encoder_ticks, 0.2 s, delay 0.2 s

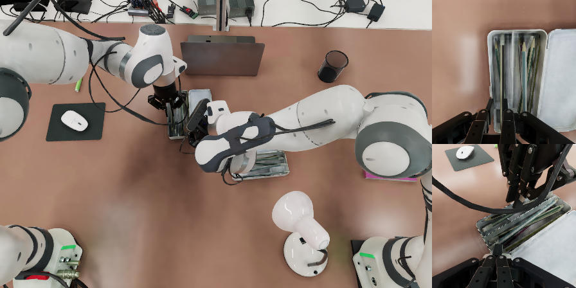R joints 34 52 31 -105 39 199 -62, 422 115 38, 29 61 -74, 91 -42 1, 1. L joints -19 33 -14 -107 3 131 -41, 495 191 53, -18 -1 -98, 12 -99 -1, 17. Camera -23 14 965, 39 0 -92, 3 -100 1
2434,2643,2405,858,2496,4313,1338,1,1828,2426,1884,826,2085,3538,1583,17

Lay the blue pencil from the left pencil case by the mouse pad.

2432,2643,2406,849,2500,4311,1339,0,1824,2453,1887,843,2090,3546,1584,18
